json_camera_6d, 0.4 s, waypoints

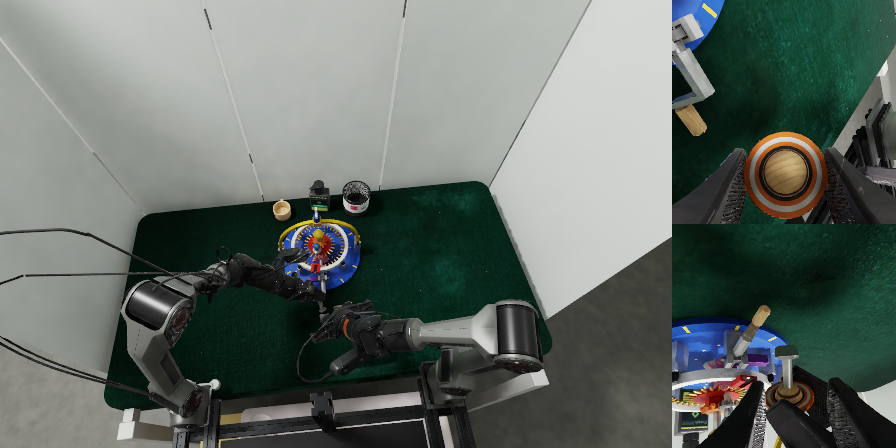R -13 229 925, -40 4 91, -83 41 -38, 35. L -55 190 978, 77 37 53, 60 -14 -78, 42. Camera 1051, -1 -53 -85
{"right": {"position": [-0.013, 0.229, 0.925], "rotation": [0.386, 0.913, 0.129, -0.830, 0.405, -0.384], "gripper": 0.035}, "left": {"position": [-0.055, 0.190, 0.978], "rotation": [0.218, -0.919, 0.327, 0.605, -0.136, -0.785], "gripper": 0.042}}

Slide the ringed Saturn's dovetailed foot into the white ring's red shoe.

{"right": {"position": [0.004, 0.210, 0.948], "rotation": [0.265, 0.961, 0.077, -0.898, 0.275, -0.343], "gripper": 0.036}, "left": {"position": [-0.055, 0.190, 0.977], "rotation": [0.219, -0.919, 0.328, 0.603, -0.137, -0.786], "gripper": 0.032}}
